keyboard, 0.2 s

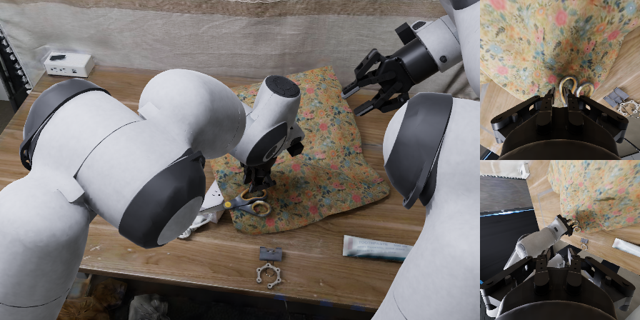R 231 604 691, -78 62 -14, 63 75 -21, 40. L 27 872 697, -16 98 8, 50 15 -85, 21. Camera 953, 0 75 66, 100 0 0

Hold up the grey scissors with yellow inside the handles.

R> w1 L> f2 x1
